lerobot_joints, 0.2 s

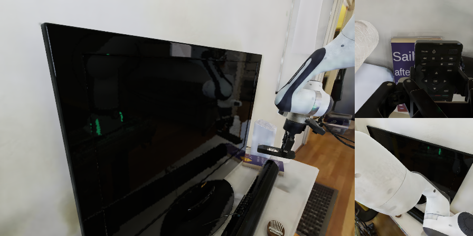R joints -40 42 0 -105 14 150 -78, 506 -403 114, 10 6 -99, -46 89 0, 54. Camera 187 448 524, 78 -54 -31, -57 -82 1
{"j1.pos": -39.7, "j2.pos": 41.7, "j3.pos": 0.4, "j4.pos": -105.0, "j5.pos": 13.8, "j6.pos": 150.0, "j7.pos": -77.8, "grip.pos": 62}

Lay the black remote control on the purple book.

{"j1.pos": -39.8, "j2.pos": 50.3, "j3.pos": 1.8, "j4.pos": -97.5, "j5.pos": 14.3, "j6.pos": 151.3, "j7.pos": -79.2, "grip.pos": 16}
